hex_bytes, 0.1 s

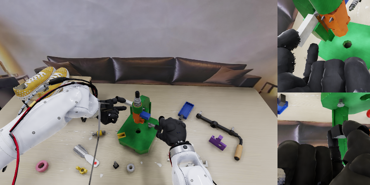R 83 549 356, -55 69 48, -44 25 -86, 15, tips -37 -136 193, -18 -152 191, -42 -128 96, -29 -131 86, -8 -124 83. L -70 497 445, 76 3 65, 0 100 -6, 26, tips -15 136 199, -10 165 185, -28 134 93, -16 135 89, 2 128 78. Camera 686, -1 69 73, 100 1 0

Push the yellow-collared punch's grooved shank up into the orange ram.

800800800800800800FFF8008008008008008008008008008008008008008008007C985677D7D687B894B10800800800800800800800800800800800800800800800
